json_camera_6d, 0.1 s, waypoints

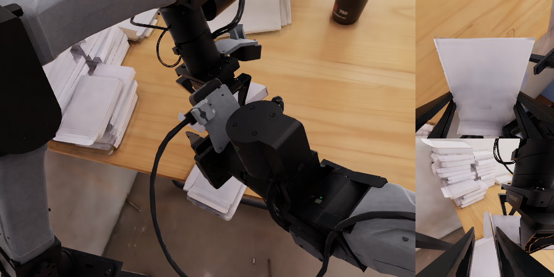R -11 -13 468, -56 -36 74, 74 -63 24, 36. L 26 -58 531, 36 70 62, 57 36 -74, 86. Camera 558, -10 -46 -88
{"right": {"position": [-0.011, -0.013, 0.468], "rotation": [-0.382, -0.684, -0.622, 0.736, -0.632, 0.243], "gripper": 0.036}, "left": {"position": [0.026, -0.058, 0.531], "rotation": [0.739, -0.619, 0.268, 0.572, 0.364, -0.735], "gripper": 0.086}}

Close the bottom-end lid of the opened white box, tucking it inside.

{"right": {"position": [-0.015, -0.008, 0.468], "rotation": [-0.368, -0.696, -0.617, 0.736, -0.623, 0.264], "gripper": 0.036}, "left": {"position": [0.025, -0.058, 0.531], "rotation": [0.739, -0.619, 0.266, 0.569, 0.362, -0.738], "gripper": 0.084}}
